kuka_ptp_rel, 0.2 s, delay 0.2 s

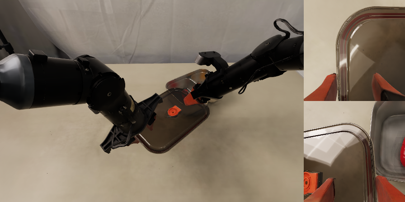R joints 9 104 -62 52 43 -60, 370 -125 123, 27 56 -78, 60 -74 -32, 47. L joints -44 95 -60 1 40 -87, 255 28 118, 26 -22 -94, 60 -72 34, 39. Camera 6 -1 476, 71 0 -71, -1 -100 -1

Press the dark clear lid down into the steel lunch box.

R: PTP_REL {A1 -3.89, A2 6.06, A3 -9.73, A4 -2.22, A5 3.70, A6 1.69}
R: GRIP(45.4)
L: PTP_REL {A1 1.71, A2 8.55, A3 -12.84, A4 -2.01, A5 3.76, A6 4.39}
L: GRIP(38.1)
